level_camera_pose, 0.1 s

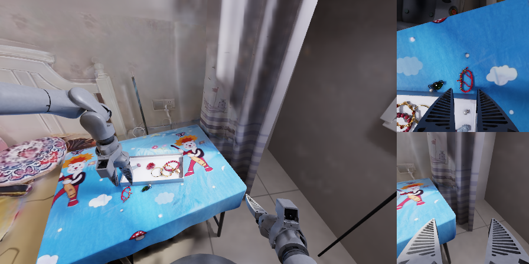R 253 565 342, 12 47 88, 99 0 -13, 119. L -328 600 445, 0 100 0, -99 0 -13, 53. Base. Camera 670, 0 59 81, 100 0 0
R563641336512547588599500487119 L418650361500600500401500487053 B500500500

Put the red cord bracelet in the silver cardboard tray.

L418650361500600500401500488070
